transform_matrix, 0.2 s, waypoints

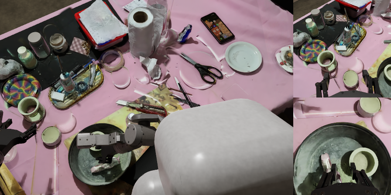R 266 231 73, 11 58 -80, 99 -11 6, 30. L 361 437 214, 76 -29 -58, -36 -93 -1, 72. Camera 5 113 1034, 41 -8 -91, -19 -98 0
right matrix: 0.049 0.992 0.113 0.266 0.805 -0.106 0.583 0.231 0.591 0.063 -0.804 0.073; gripper: 0.030
left matrix: 0.535 -0.364 0.763 0.361 -0.218 -0.931 -0.292 0.437 0.816 -0.010 -0.577 0.214; gripper: 0.072

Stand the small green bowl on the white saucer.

right matrix: 0.245 0.937 0.250 0.277 0.768 -0.345 0.539 0.246 0.591 0.060 -0.804 0.069; gripper: 0.029
